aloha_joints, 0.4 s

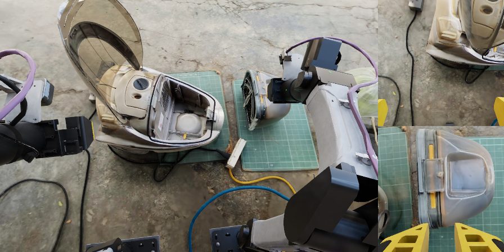R joints -23 99 80 -43 -8 -14, 400 -323 271, 48 -5 -88, -11 -99 0, 19. L joints 12 77 97 -84 7 12, 272 221 428, 44 -2 -90, -2 -100 2, 93. Camera 104 -21 823, 36 -4 -93, -11 -99 0
[0.216, 1.345, 1.693, -1.471, 0.120, 0.207, 1.00, -0.396, 1.733, 1.399, -0.752, -0.138, -0.252, 0.21]

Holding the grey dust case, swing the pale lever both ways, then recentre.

[0.216, 1.345, 1.693, -1.471, 0.120, 0.207, 1.00, -0.384, 1.731, 1.408, -0.714, -0.164, -0.266, 0.21]
